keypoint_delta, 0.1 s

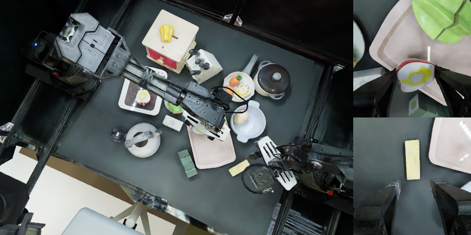R 258 648 -56, -31 94 -17, -48 0 88, 43. L 84 684 70, -3 100 1, 84 3 -54, 49. Camera 721, 0 99 16, 100 0 0

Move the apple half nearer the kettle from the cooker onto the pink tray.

R500500500498500504502500496 L506501502499499499509502498
